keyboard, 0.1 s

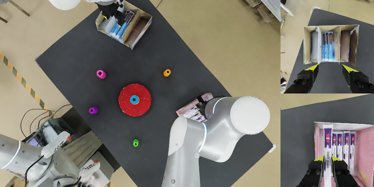R 288 776 -34, 0 100 1, 51 1 -86, 17. L -118 692 365, 0 100 0, 86 0 -51, 59. Camera 845, 0 100 5, 100 0 0

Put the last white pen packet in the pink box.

R> f9 x17
